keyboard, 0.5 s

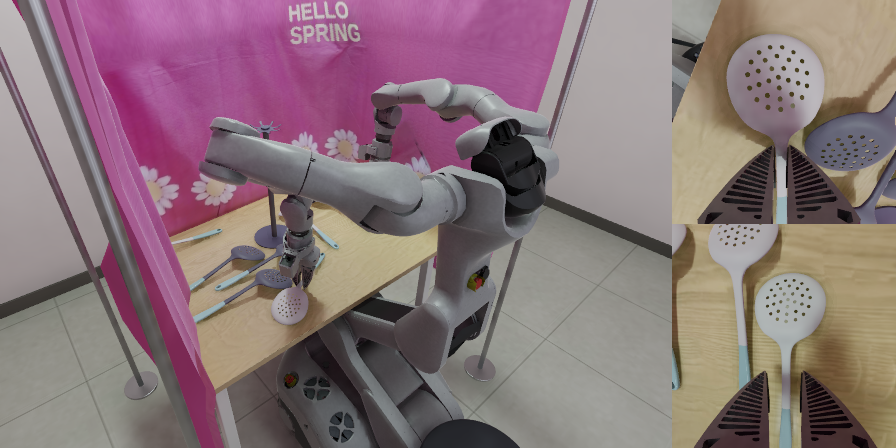R 140 832 1367, -11 98 -14, 71 18 68, 43. L -104 865 944, -3 98 21, -94 -10 34, 15. Camera 897, 0 57 83, 100 0 0

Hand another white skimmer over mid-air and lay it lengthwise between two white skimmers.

R> d1 r40 w3 L> a1 r46 x15
